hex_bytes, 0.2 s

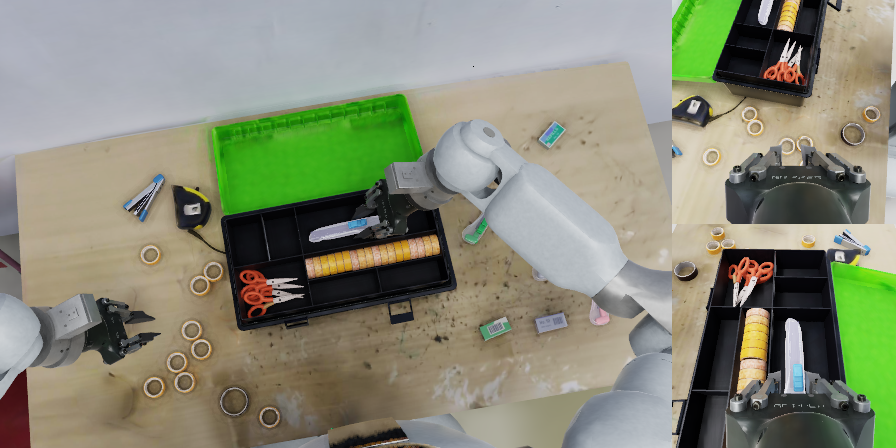R 35 1237 339, -52 85 -10, -20 0 98, 28. L -281 1162 161, 42 89 18, 39 0 -92, 24. Camera 1340, 0 96 27, 100 0 0

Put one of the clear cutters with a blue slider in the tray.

8008088027FA8037FD987800800800800800800C77
